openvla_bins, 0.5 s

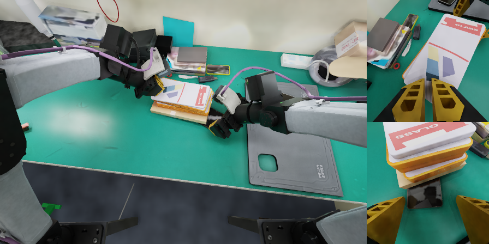R 124 -22 604, -51 1 86, 58 -73 35, 92. L -76 -118 600, 65 13 75, 27 88 -39, 7. Camera 568, 0 -43 -90

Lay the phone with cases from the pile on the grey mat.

124 131 137 128 128 127 255 128 128 128 128 128 128 19
